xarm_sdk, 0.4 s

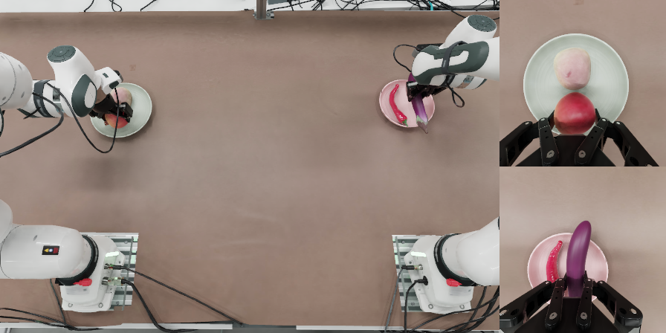R 546 -549 54, 0 0 -100, 3 -100 0, 34. L 475 516 42, 0 0 -100, -2 -100 0, 78. Camera -44 29 1042, 32 1 -95, 0 -100 -1
right.set_servo_cartesian([546.2, -549.4, 53.8, 179.8, -0.2, 1.6])
right.set_gripper_position(328)
left.set_servo_cartesian([475.2, 515.7, 41.7, 179.7, 0.2, -1.3])
left.set_gripper_position(745)

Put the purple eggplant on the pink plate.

right.set_servo_cartesian([544.0, -548.2, 55.9, 179.9, -0.1, 1.5])
right.set_gripper_position(0)
left.set_servo_cartesian([474.1, 515.9, 42.4, 179.8, 0.2, -1.2])
left.set_gripper_position(363)
